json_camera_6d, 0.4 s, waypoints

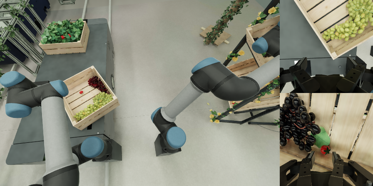R 853 -278 873, 42 24 87, 23 91 -35, 38. L -520 81 780, 5 49 87, 100 -10 0, 85. Camera 1027, -2 -48 -87
{"right": {"position": [0.853, -0.278, 0.873], "rotation": [0.877, -0.348, -0.331, 0.226, 0.907, -0.355], "gripper": 0.038}, "left": {"position": [-0.520, 0.081, 0.780], "rotation": [-0.085, -0.868, 0.490, 0.995, -0.096, 0.001], "gripper": 0.085}}

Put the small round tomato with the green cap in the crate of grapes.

{"right": {"position": [0.876, -0.262, 0.916], "rotation": [0.880, -0.347, -0.324, 0.226, 0.906, -0.358], "gripper": 0.038}, "left": {"position": [-0.520, 0.081, 0.780], "rotation": [-0.085, -0.869, 0.488, 0.995, -0.096, 0.001], "gripper": 0.085}}
